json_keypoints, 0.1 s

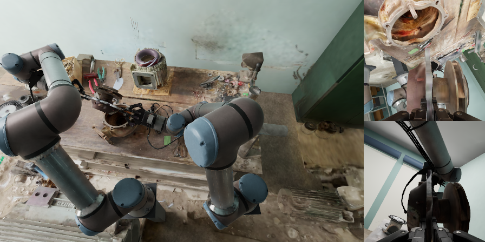R 387 322 231, 27 93 25, 85 -35 38, 10. L 433 483 285, -25 -92 -31, 85 -36 39, 10. Camera -160 26 1009, 52 0 -85, -3 -100 -2
{"right": {"points": [353.8, 210.6, 201.1, 373.7, 327.4, 225.5, 399.3, 316.7, 237.1]}, "left": {"points": [462.9, 593.1, 322.0, 445.4, 477.6, 290.8, 420.2, 488.4, 279.3]}}

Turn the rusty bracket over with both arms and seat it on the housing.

{"right": {"points": [349.1, 211.7, 206.0, 371.8, 326.1, 236.0, 390.8, 319.9, 238.4]}, "left": {"points": [458.4, 592.3, 324.6, 436.3, 479.6, 288.6, 417.4, 485.8, 286.2]}}
